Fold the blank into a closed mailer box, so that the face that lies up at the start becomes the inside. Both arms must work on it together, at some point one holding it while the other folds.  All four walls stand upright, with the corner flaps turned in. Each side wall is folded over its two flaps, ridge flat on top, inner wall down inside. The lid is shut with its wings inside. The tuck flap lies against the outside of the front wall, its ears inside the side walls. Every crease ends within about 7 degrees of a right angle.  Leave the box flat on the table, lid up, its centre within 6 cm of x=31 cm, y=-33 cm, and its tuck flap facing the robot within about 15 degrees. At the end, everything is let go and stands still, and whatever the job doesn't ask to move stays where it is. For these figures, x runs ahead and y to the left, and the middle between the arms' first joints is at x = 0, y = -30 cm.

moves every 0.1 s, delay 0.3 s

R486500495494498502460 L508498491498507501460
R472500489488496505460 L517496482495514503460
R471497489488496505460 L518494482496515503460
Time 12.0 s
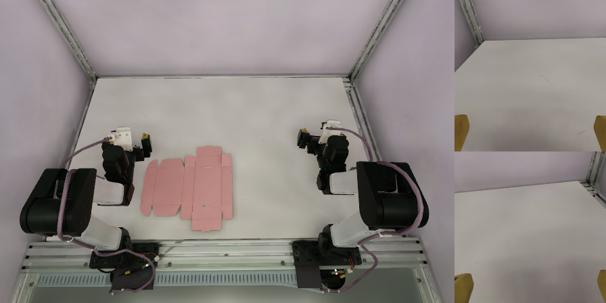C560 R585694375510532594599505488094 L419692370489523597599508510093

R469493489486497506476 L521491480496518504460
R470498488483498506485 L524499478492520505460
R475501488484499505500 L521503478491518505475
R473501485482499506500 L524503477491520505492
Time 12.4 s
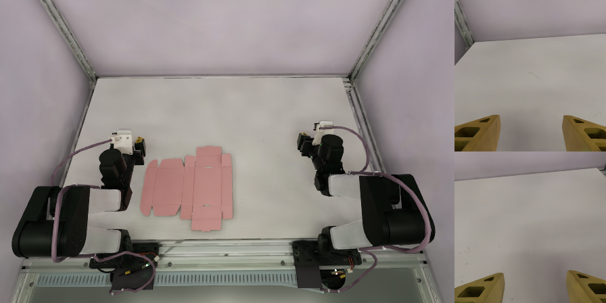C560 R576694372502540591600507494040 L423690366498525597600509500035

R472501483480500506500 L525507474489522505500
R475497487484500505500 L522507476490519504500
R473495485484500505500 L525505475491521505500
R472497483482500506500 L528505474490523505500
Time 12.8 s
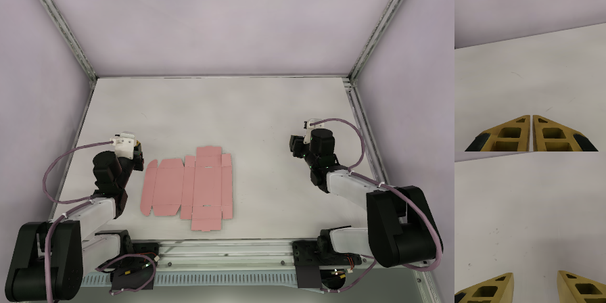C560 R566695368494555584599512499031 L429688359513529595598512483000

R475496485485500505500 L524502478492520504500
R472495485484499505500 L526497479493521504500
R469498482481498506500 L528494479494522504500
R471499484483498505500 L524491482496519504500
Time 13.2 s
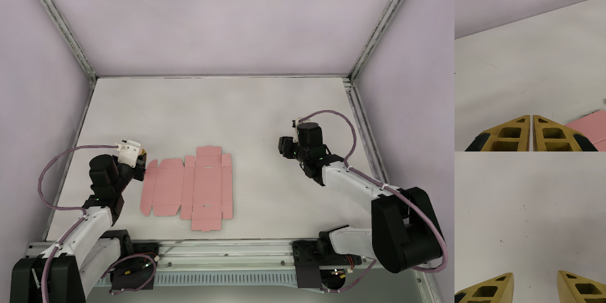C560 R553694363486568572598519502031 L436690349530539587591514462000

R468501482482497506500 L528492480496521504500
R465504478479496507500 L531494479495523504500
R469503481481497506500 L529493482496521503500
R466503480481496507500 L531494481497522503500
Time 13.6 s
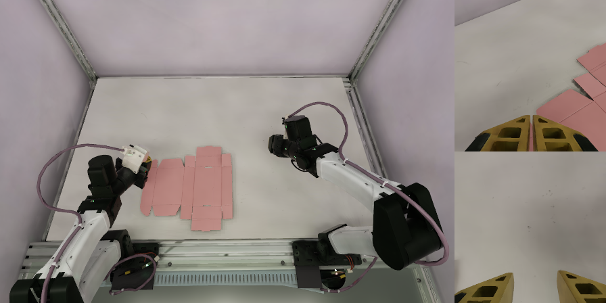C560 R545693360481576562597523502031 L441691343541547578584513448000

R465505476479496507500 L533496480496524503500
R469504479482496506500 L529494483497521503500
R467506477481496507500 L530496483497522503500
R466508474479496507500 L532499482496523503500
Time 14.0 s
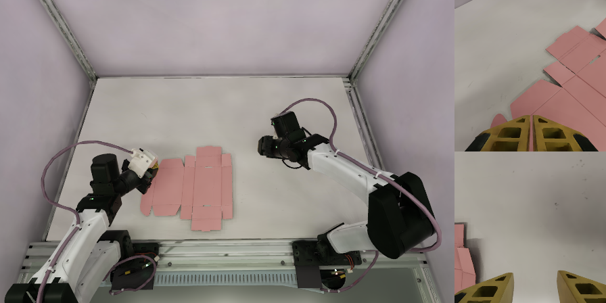C560 R535694355475583549596528502031 L448693337552553567574512434000

R470507477482496506500 L528500484496520502500
R469510475481495507500 L529500485496521502500
R469512473479495507500 L530501485496522502500
R472510477482496506500 L528497488498520501500
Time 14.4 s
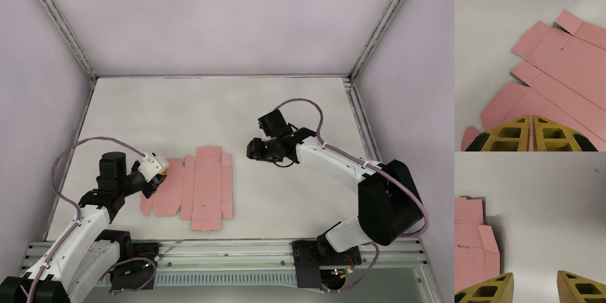C560 R525696350467588534594534502031 L456695332562558553559510420000

R469511474481495507500 L529499487497521500500
R468511472480495508500 L530500486497522500500
R472509476482496507500 L528499488497520500500
R481504483486497505500 L528499487497520500500
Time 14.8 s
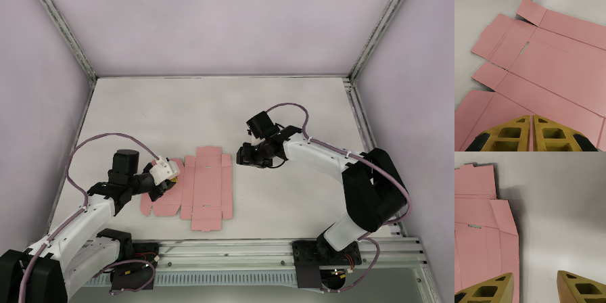C560 R517701344461590517592539501031 L462699327567564537544506410000

R490498489491499503500 L527498487497520500500
R494495493494500502500 L527499487496520500500
R496496494495500501500 L520496490497515499500
R497497494495500500500 L517495491498513498500
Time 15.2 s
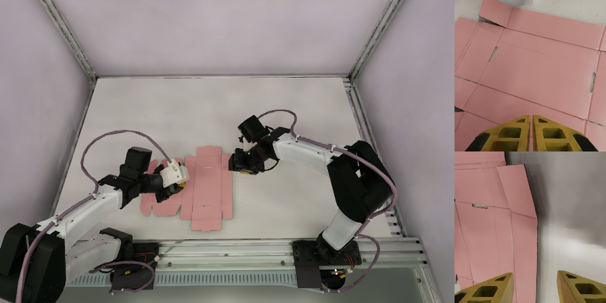C560 R510704338455589504589545500031 L469703322570568519525502403000

R497497494496499500500 L516495491498512498500
R498498495496499500500 L517496490497512498500
R499500495497500499500 L516495491497511498500
R500501496 L514495491497510498500
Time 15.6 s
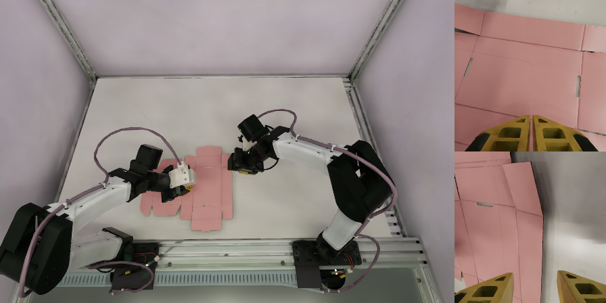C560 R509703338454589503589546499031 L473705320571570510514500401000

R500501498 L514494492497510498500
L514495491496510498500
L513495492496509498500
L510494492497507498500
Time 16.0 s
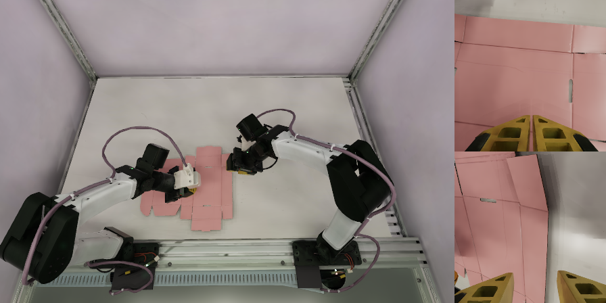C560 R508703336455589500589545498031 L476706319570571503507498400000

L508492493498506497500
L507492494498505497500
L506492495498505497500
L506492495497504497500
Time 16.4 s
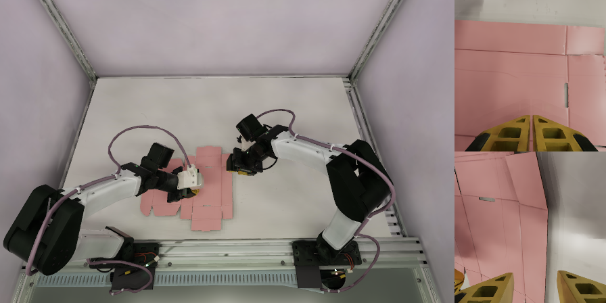C560 R508703336455589500589545498031 L477707318570572500503497400000

L506492495497504497500
L506493495498504497500
L504496495498503498500
L502499496
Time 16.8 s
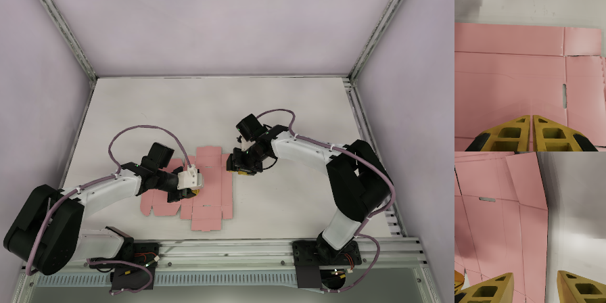C560 R508703337455589500589545498031 L478706318570571498501496400000

hold
hold
hold
hold
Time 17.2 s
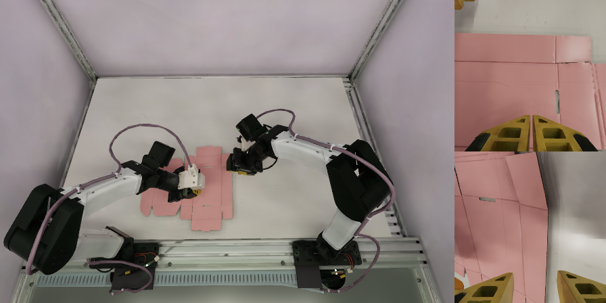C560 R508703337455589500589545498031 L479705316572570495498495400000

R498509502 L502509504
R496517504 L504518507
R494523505 L507524510501501500500
R492523507502501501500 L508522511503501499500
R491518507503501502500 L507517511505501498500
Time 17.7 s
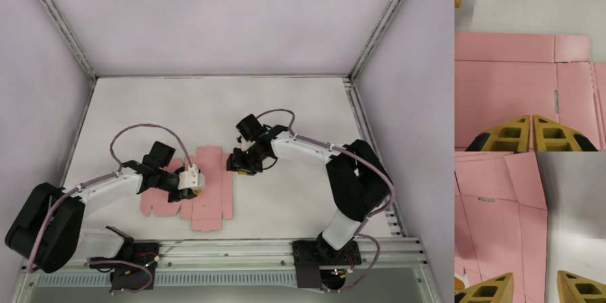C560 R508704336455589499589545497031 L479706316571570494498493400000

R493513506503501502500 L505513509505500498500
R496511503503501502500 L503512506505500498500
R498510501 L501511503504500499500
R499510500 L499512500
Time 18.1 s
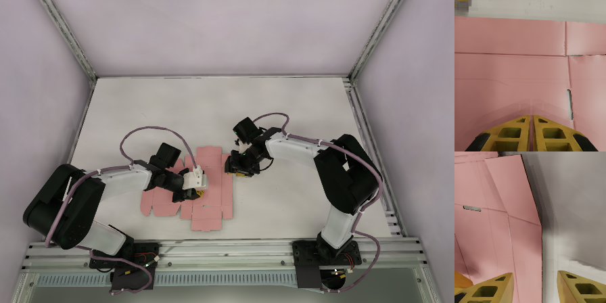C560 R507710338456590498590544496031 L480713318570571492497491400000

R500511498 L498513498
R501512498 L497515497
R501512497 L497513496
R501513497 L497511496
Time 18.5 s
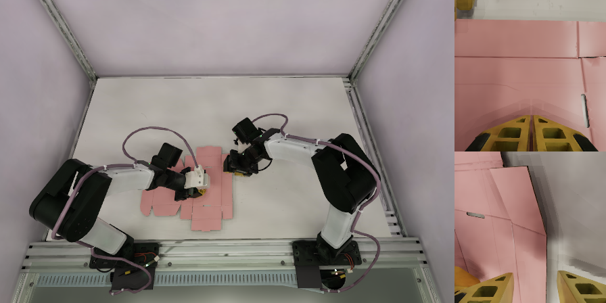C560 R505710339454589500589546496031 L482715320571570494497494400000

R501514497 L495511495
R501513497 L495511495
R501511497 L494511494
R501509498 L494511494
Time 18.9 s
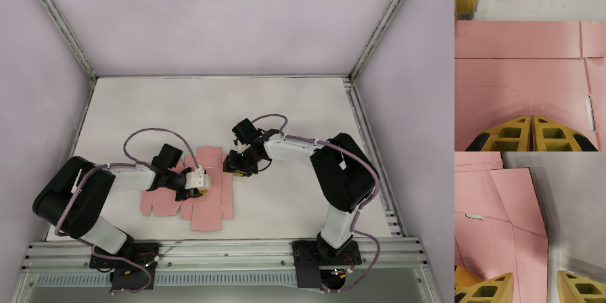C560 R505712339454589500589546496031 L482716321572569494496495400000

R502508498 L494511494499499503500
R502508498 L493510494498499503500
R502507498 L493511494498499503500
R501504499 L493510494498499504500
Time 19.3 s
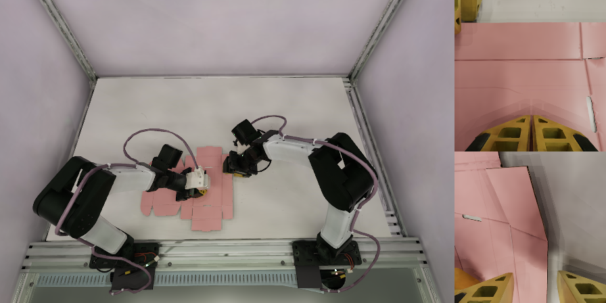C560 R505713339454589500589546496031 L483716321573568495496497400000

R501503499 L493510494498499504500
R501503498 L493510494498498504500
R502503497 L493510494497498504500
R499503497 L493510494497498504500
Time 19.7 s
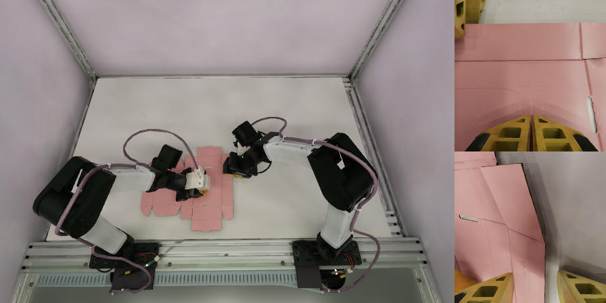C560 R505714339453588501588547496031 L483716321574567495496497400000

R497503497 L493510494497498504500
R495502497 L493510494497498504500
R494502498 L493510494497498505500
R493501499 L492510494497498505500
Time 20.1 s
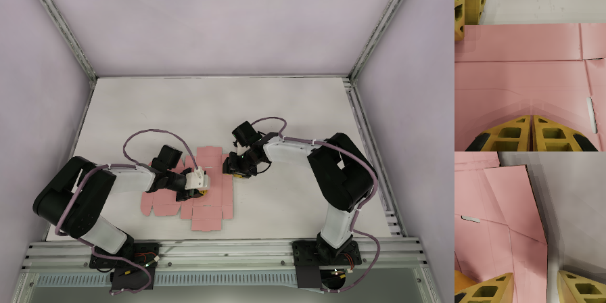C560 R504714339453588501588547497031 L483716321574567495495498400000

R492501499 L492510494497498505500
R494501500 L493510494497498505500
R496501501 L493510494497498505500
R498500502 L492510494497498505500
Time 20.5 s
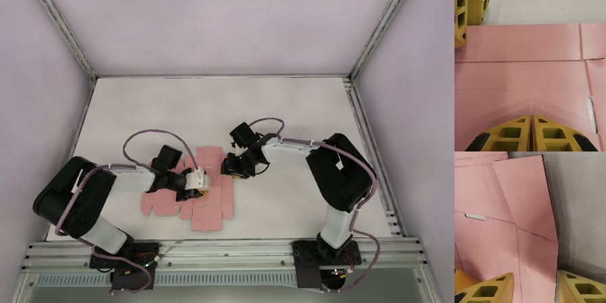C560 R503714338453588501588547497031 L483716321574567495495498400000

R498498502 L492510494497498505500
R498497502 L492510494497498505500
R498496502 L492510494497498505500
R498494501 L492510494497498505500
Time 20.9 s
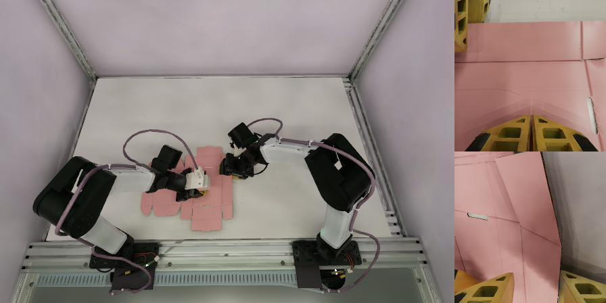C560 R502714338453588501588547497031 L483716321574567495495498400000

R498493501 L492510494497498505500
R497491502 L492510494497498505500
R497488502 L493510494497498505500
R496486503 L492510494497498505500
R495484503 L492510494497498505500
R496488503 L492510494496498505500
R498492503 L492510494497498505500
R499493503 L493510494497498505500
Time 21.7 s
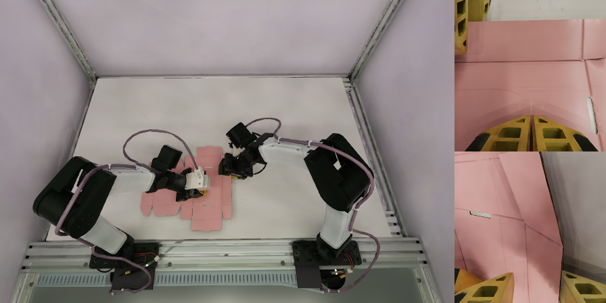C560 R501713337454589501589546497031 L483716321574567495495498400000

R499493503 L493510495497498505500
R499493503499500499470 L492510494497498505500
R499493503500500499470 L492510494497498505500
R499493503499500499489 L493510494497498505500
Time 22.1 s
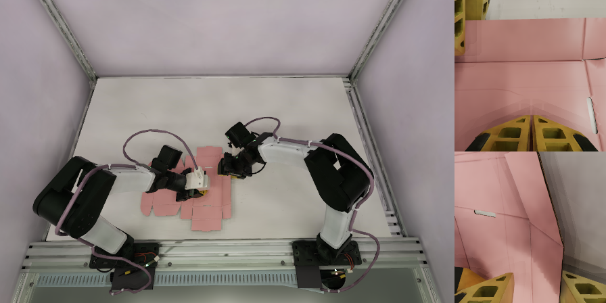C560 R501712337454589500589546497031 L483716321574567495495498400000

R500493503 L492510494496498505500
R500493503 L492510494496498505500
R500494504 L492510494497498505500
R500494504 L493510495497498505500
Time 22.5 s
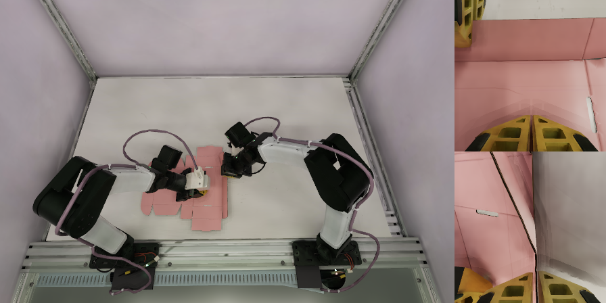C560 R500712337454589500589546497002 L483716321574567495495498400000

R500494503 L492510494497498505500
R499495502 L492510494496498505500
R499496502 L492511494496498505500
R498496502 L492511494496498505500
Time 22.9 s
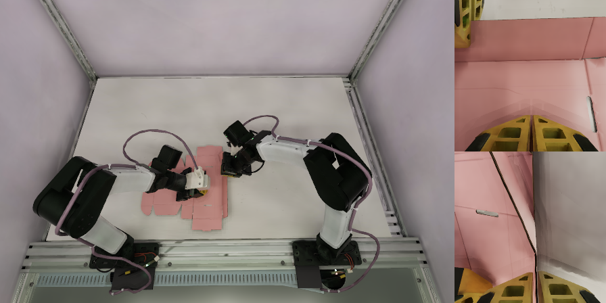C560 R500712338455590500590545497002 L483716321575567496495499400000

R498496502 L492511494496498505500
R498497502 L492511494496498505500
R499497501 L492511494496498505500
R499497501 L492511494496498505500
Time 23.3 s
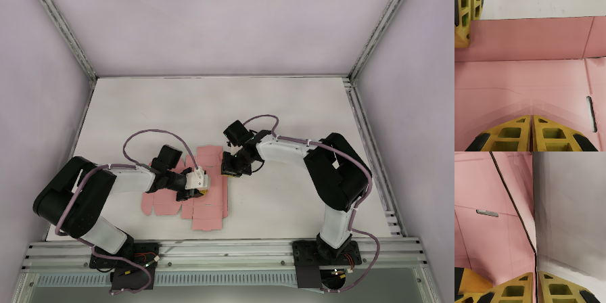C560 R500712338456590500590544497002 L483715321575566496495499400000

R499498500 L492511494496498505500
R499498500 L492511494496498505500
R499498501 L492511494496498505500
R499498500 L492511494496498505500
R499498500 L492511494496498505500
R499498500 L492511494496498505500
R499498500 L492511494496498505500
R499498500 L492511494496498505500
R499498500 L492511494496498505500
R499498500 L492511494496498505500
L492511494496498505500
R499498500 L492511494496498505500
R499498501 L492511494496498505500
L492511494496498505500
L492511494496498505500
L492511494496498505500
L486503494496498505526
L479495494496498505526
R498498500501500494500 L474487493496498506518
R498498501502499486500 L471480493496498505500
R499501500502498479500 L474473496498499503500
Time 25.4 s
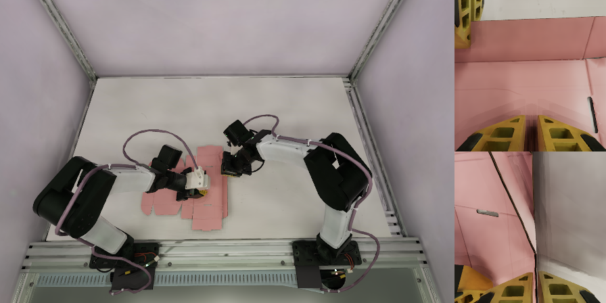C560 R500711337455589499589545496002 L483715321575567496495499400025

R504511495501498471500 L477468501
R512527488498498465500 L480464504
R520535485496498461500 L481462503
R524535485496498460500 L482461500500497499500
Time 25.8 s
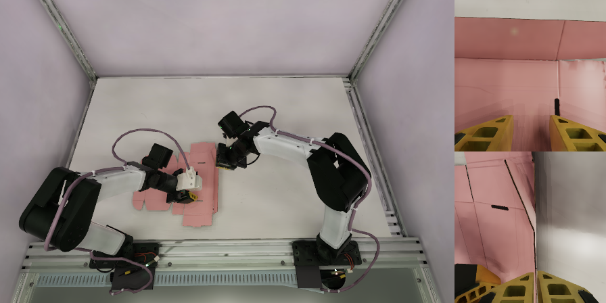C560 R493701342456590504590544496000 L474711318571570494497494400025

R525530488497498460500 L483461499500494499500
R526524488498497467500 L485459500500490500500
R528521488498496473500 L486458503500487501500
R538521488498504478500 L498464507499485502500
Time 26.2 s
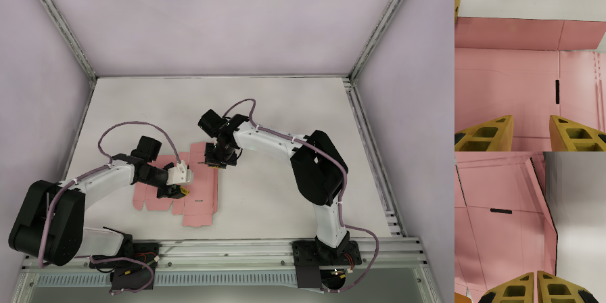C560 R491703341475597502597525494000 L469704320570571496499495400025

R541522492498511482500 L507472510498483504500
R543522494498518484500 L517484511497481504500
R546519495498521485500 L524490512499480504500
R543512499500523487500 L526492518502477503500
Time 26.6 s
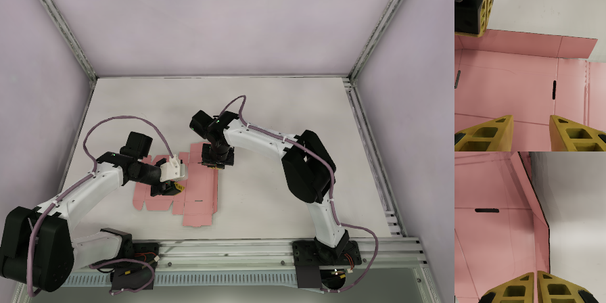C560 R493703340487599501599513490000 L467695320569572502508496400025

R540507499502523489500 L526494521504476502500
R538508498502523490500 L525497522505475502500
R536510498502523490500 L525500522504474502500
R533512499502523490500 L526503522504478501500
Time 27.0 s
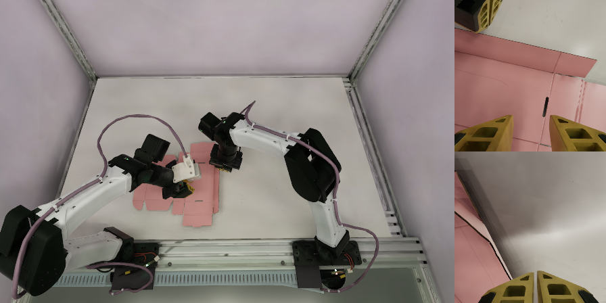C560 R502705339493600498593506463000 L477696318563577506521491403025

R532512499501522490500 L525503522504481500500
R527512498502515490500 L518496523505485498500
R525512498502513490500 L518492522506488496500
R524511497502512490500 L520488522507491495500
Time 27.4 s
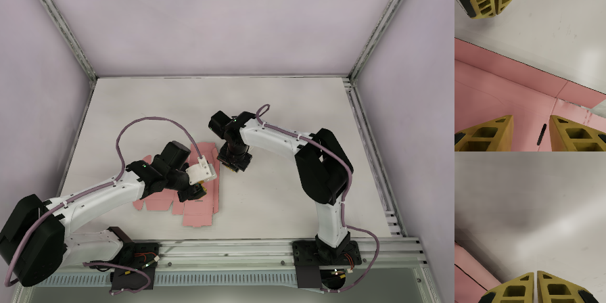C560 R507705339493600498582505442000 L484700319557581513533492406025

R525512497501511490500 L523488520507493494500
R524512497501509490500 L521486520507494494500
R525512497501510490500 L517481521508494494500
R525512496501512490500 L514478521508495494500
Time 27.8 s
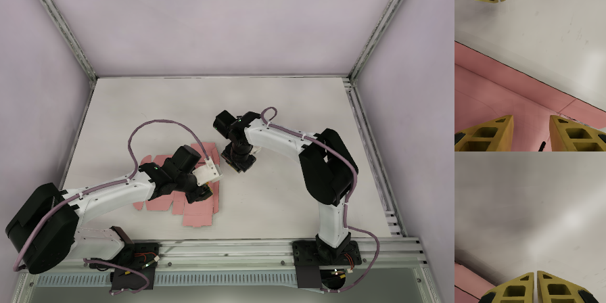C560 R509705339493600498569504427000 L488705319554583515539491408025

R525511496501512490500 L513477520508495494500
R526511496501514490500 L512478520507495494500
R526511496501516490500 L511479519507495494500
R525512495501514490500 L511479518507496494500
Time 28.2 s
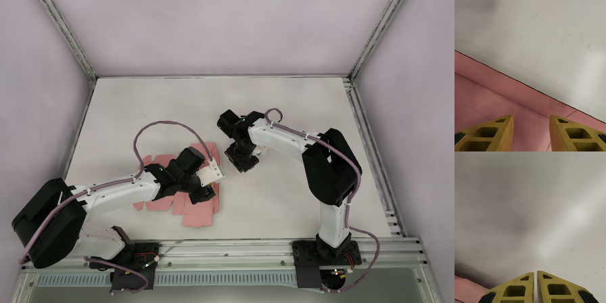C560 R511705340493600498559503419000 L490705320554583516540492409025

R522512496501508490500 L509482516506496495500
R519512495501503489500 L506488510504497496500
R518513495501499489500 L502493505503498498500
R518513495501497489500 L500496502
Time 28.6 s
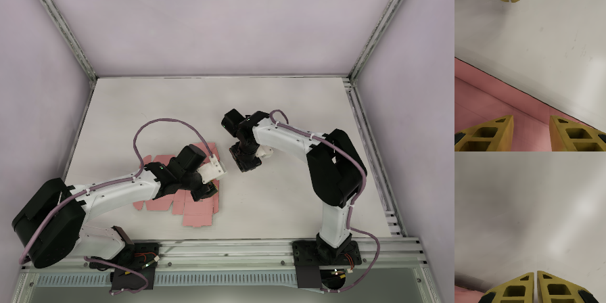C560 R513704341492600498542502409000 L492702323556580521542494409025

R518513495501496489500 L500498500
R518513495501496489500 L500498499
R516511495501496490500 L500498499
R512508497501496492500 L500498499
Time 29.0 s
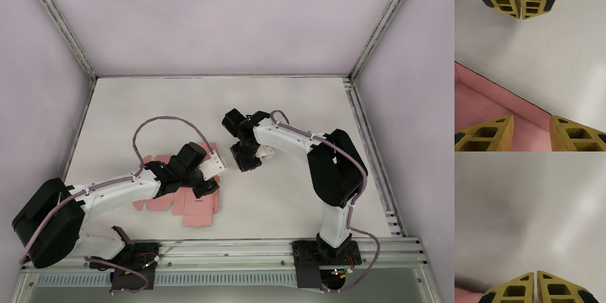C560 R513704341492600499540502408000 L493701325557579524544496410025

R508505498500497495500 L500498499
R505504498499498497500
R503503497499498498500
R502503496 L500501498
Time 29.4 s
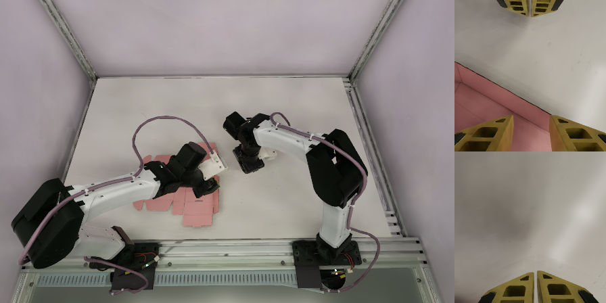C560 R517707341499600501541501409000 L493700325557579524544496410025

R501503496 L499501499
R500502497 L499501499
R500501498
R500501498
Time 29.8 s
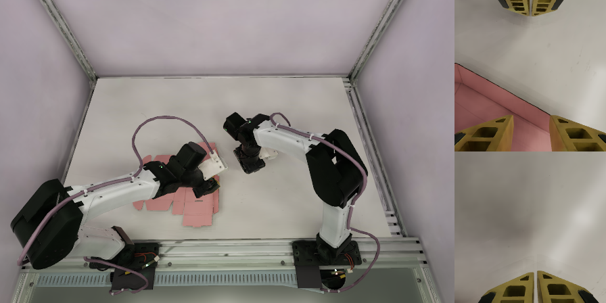C560 R518707340500600501542501409000 L493700325557578524544496410025

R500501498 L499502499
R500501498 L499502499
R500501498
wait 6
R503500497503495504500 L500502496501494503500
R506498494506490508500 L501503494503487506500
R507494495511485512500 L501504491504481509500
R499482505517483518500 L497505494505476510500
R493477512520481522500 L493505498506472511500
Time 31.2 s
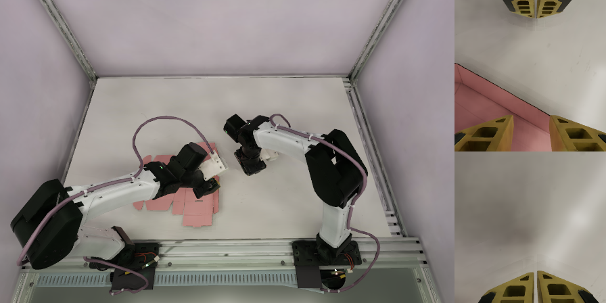C560 R520709337503600498545497411000 L494700325556579526545497411025

R493479515520481523500 L491505500507470512500
R493482513520481523500 L492504501507469513500
R492482513520480522500 L492504503507469513500
R491480513521479523500 L491505502508469513500
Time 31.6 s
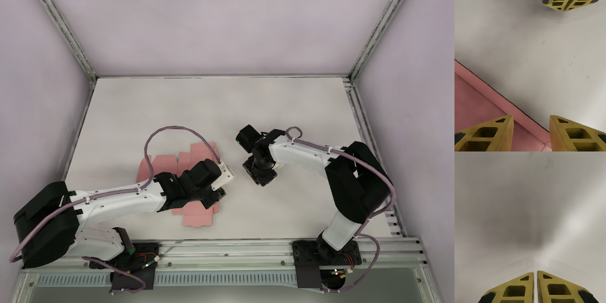C560 R527709331492600506560509421000 L497701319544581539560506420025

R490478514521479523500 L488505501508469514500
R491478514522479523500 L487505499509469515500
R490477513522478523500 L486504499509469515500
R491476512522478523500 L484503498510470516500
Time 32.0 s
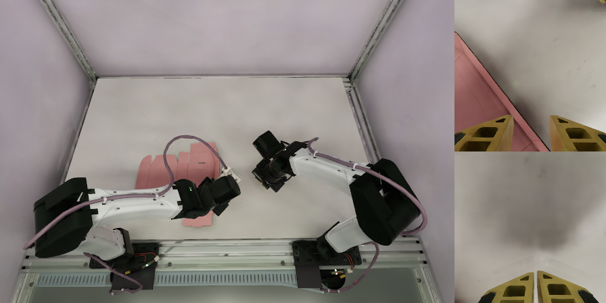C560 R531709328480597512569523432000 L499702318528582550574515434025

R491474512523478523500 L482503497510471516500
R491473511524477523500 L481502496510472517500
R491473510524477523500 L479502495510472518500
R491473510524477522500 L479500495510474519500
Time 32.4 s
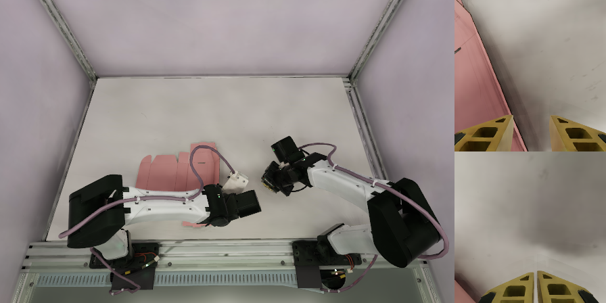C560 R535709326461591517575542449000 L502704316504581559588526459025

R491473511523479521500 L477499495510477519500
R490473511522481519500 L476497495509481518500
R491473511522482518500 L475495498508487516500
R492473510522483517500 L477494500506492515500
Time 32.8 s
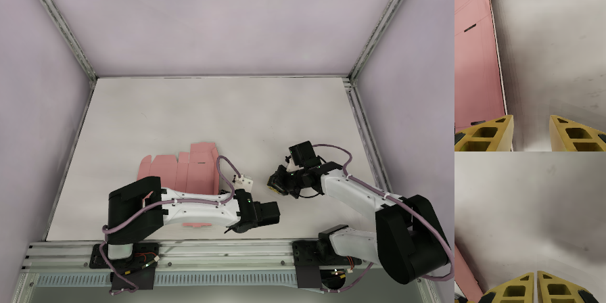C560 R537708324447583517575555464000 L503706315485578561592533480025

R494474509522484517500 L479494502505496514500
R493476510520487515500 L483495503504499513500
R492477511517490512500 L484497503504500513500
R491478512515493509500 L485497503504501513500
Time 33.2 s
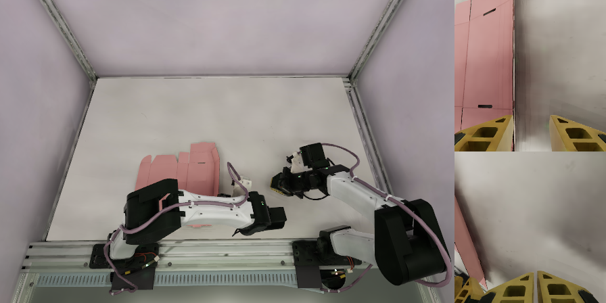C560 R538707324436575516572566479000 L501706314474575560593537494025

R492480513514495508500 L486497502503501512500
R493481514512497507500 L489496501502501509500
R494481514512497507500 L491495500501501506500
R495483514511498506500 L494496499500501504500
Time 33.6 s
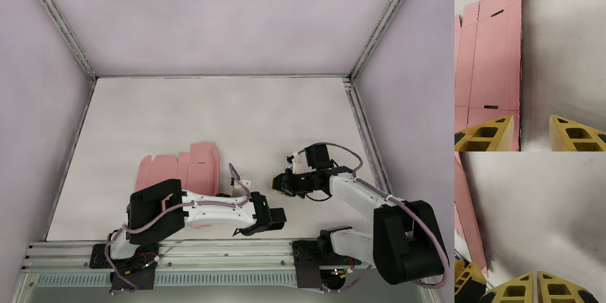C560 R538706323431571515569571488000 L499706315469573562591542496025

R496486512509499505500 L496498499
R497491509506499503500 L498500499
R498495506503500501500
R500498504
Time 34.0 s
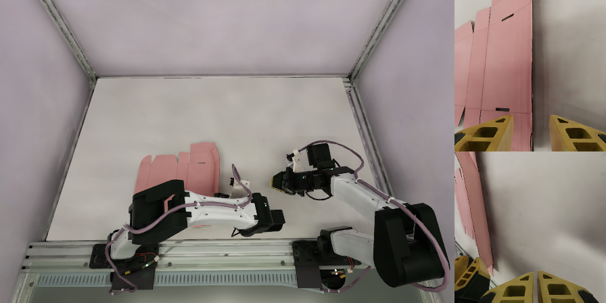C560 R536702325427566518566575495000 L497705315466569563588547496025

R500499503
R500499502
hold
hold
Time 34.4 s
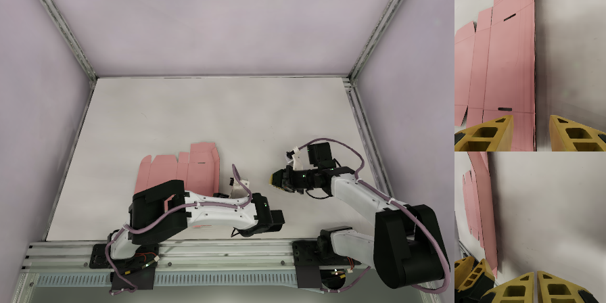C560 R536702326426564519565576497000 L497705315465569563588548496025

hold
hold
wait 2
R501502500
R501502500
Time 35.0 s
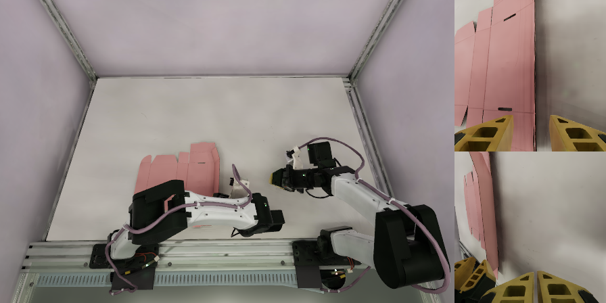C560 R536701327426564520565576498000 L497705315465569563588548496025

R501502499
R501502499
R501502500
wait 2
L498506503
L496511506500499499500
L494515509
L495516511500498498500
L496511511
